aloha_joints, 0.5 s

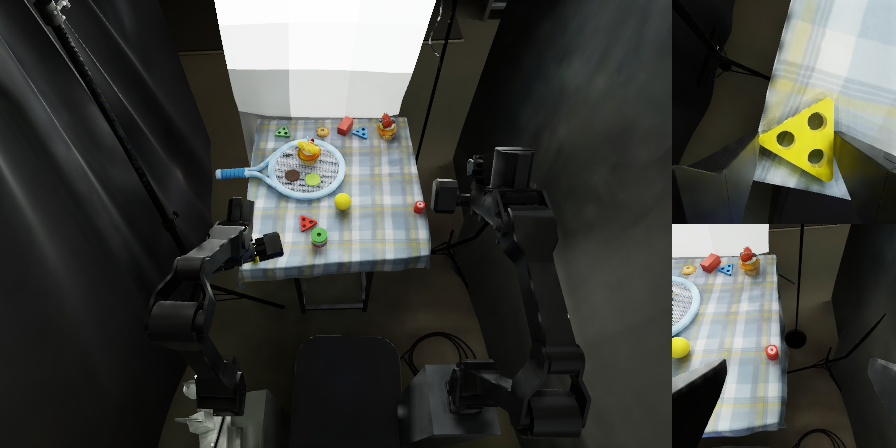R joints -1 70 74 -44 -1 1, 352 -253 283, 76 1 -65, -2 -100 -3, 86. L joints -3 97 50 -24 -6 -17, 342 250 14, 34 9 -94, 26 -96 0, 46. Camera -132 23 927, 53 0 -85, -1 -100 0
[-0.056, 1.689, 0.878, -0.424, -0.104, -0.304, 0.53, -0.017, 1.220, 1.294, -0.777, -0.019, 0.025, 1.00]

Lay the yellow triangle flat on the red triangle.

[-0.059, 1.655, 0.919, -0.501, -0.105, -0.307, 0.34, -0.017, 1.220, 1.294, -0.777, -0.019, 0.025, 1.00]
